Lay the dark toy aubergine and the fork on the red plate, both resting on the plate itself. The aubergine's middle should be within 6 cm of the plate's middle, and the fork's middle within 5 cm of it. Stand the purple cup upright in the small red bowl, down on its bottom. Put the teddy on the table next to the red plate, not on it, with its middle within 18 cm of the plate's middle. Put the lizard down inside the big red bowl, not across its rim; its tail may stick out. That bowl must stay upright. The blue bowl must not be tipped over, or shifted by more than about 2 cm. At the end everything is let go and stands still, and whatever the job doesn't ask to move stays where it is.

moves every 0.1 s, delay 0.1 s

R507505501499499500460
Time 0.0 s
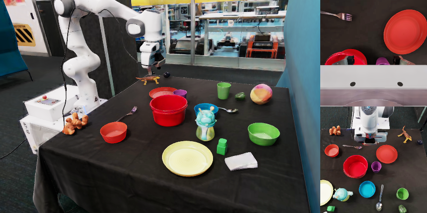C527 R489586514497600501455500411080e387504563

R514509502499498500460
R525516503498495501476
R530518503497493501495
R528516503496493500500
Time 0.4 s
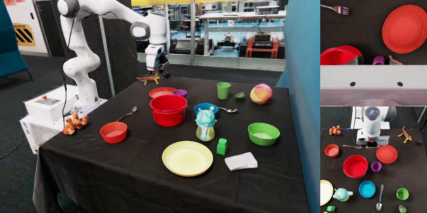C527 R496591515497600499460498408041e392505561

R526515503496493500500
R525514502496493500500
R526516503497494501500
R516510501498497501500
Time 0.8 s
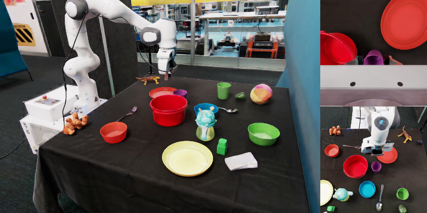C527 R507598517497600493470493405041e401508558

R511506500498497500500
R511505501498497499500
R513510503498497500500
R512509501499497500500
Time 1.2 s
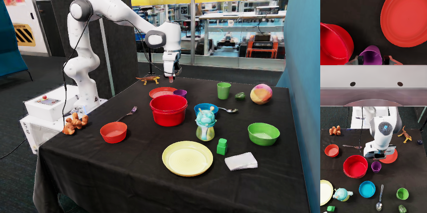C527 R512601517497600491475490404041e406510556

R507504500
R505502500499499500500
R505504501
R507506501499498500500
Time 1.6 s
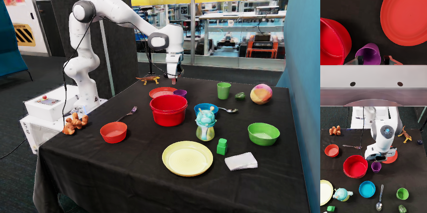C527 R515604517497599490477489403041e410511555

R506505501
R505504500499498500500
R504502501
R503501501
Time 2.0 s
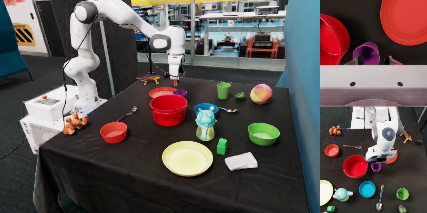C527 R517606518497599489480488403041e412512555

hold
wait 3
R506508500499499500500
R511516501499498500500
R513525501
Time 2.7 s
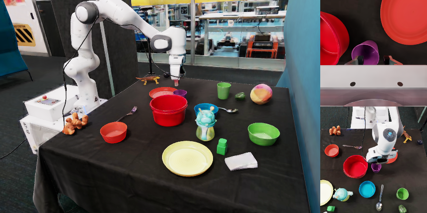C527 R518608518497599488481487403041e413513554

R510527501
R504522500
R502519500
R500513499
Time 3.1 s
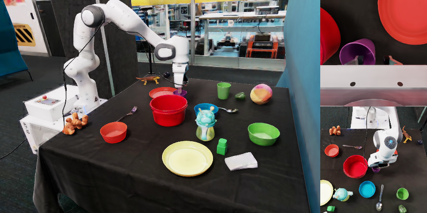C527 R522618518497599488481487403041e419517552

R500510499
R499505500499500499460
R499501500499500499460
R499500500500500500476
